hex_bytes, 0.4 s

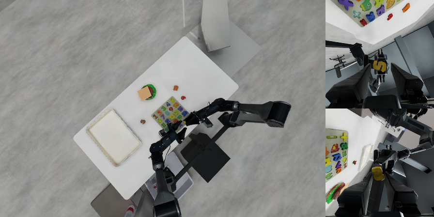R 146 743 7, -87 14 -47, 7 -91 -41, 28. L 119 746 -14, 72 33 61, -49 -38 79, 51. Camera 943, 0 99 12, 100 0 0

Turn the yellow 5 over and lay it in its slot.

800800800800800800C267D67F78558008008007B6
